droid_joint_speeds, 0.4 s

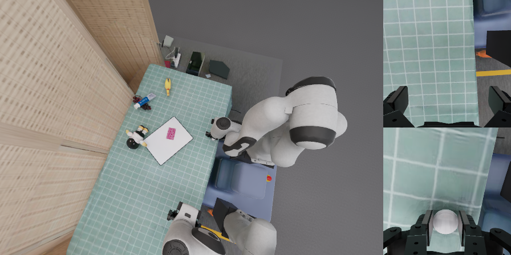R joints 10 2 -3 -172 4 175 36, 303 -218 26, 0 1 -100, -98 -19 0, 27. L joints -1 -41 0 -155 -1 113 46, 322 247 296, -3 -1 -100, -100 2 3, 85. Camera 368 44 1076, 10 -25 -96, -93 -36 0

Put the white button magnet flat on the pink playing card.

[0.01, 0.20, 0.05, 0.42, 0.01, -0.22, 0.06, 1.00, 0.00, 0.00, 0.00, 0.00, 0.00, 0.00, 0.00, 0.00]
